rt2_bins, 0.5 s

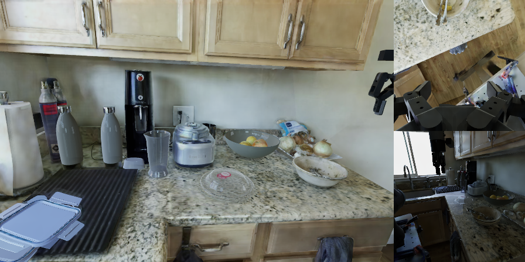R 326 -1 354, -1 -1 -100, -66 -75 1, 85. Camera 106 666 431, 87 -41 -29, -41 -91 5

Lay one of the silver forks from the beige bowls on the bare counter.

0 159 115 97 135 134 123 125
